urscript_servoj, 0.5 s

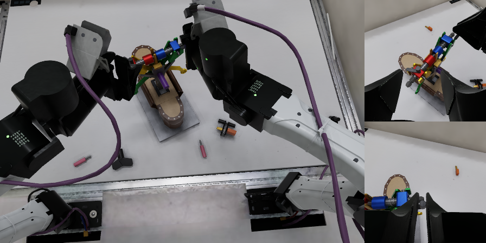R joints 44 76 63 -2 27 7, 353 -65 287, 94 28 -22, 28 -96 0, 11. L joints -46 61 61 -13 -16 -4, 280 75 322, 85 -49 -21, -50 -87 1, 60. Camera -30 -28 804, 33 -1 -94, -7 -100 -1
servoj([0.7673, 1.3248, 1.1064, -0.0269, 0.4684, 0.1136]) # right
rq_move(223) # right
servoj([-0.7991, 1.0639, 1.0652, -0.2230, -0.2755, -0.0751]) # left
rq_move(77) # left

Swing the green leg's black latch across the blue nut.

servoj([0.7673, 1.3248, 1.1058, -0.0246, 0.4695, 0.1131]) # right
rq_move(255) # right
rq_move(76) # left
